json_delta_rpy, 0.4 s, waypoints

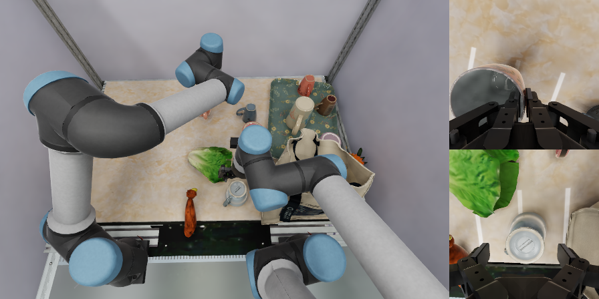R 246 -93 150, -1 9 -100, -4 -100 -9, 85. L 636 8 97, -2 7 -100, 27 -96 -7, 6. Camera -7 -45 909, 44 0 -90, -2 -100 -1

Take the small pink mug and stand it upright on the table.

{"right": {"position": {"x": -7.3, "y": 0.1, "z": -3.2}, "rotation": {"roll": -2.7, "pitch": -0.1, "yaw": -0.2}, "grip": 0.99}, "left": {"position": {"x": 0.7, "y": 0.5, "z": -7.4}, "rotation": {"roll": 0.0, "pitch": 0.0, "yaw": 0.1}, "grip": 0.00}}
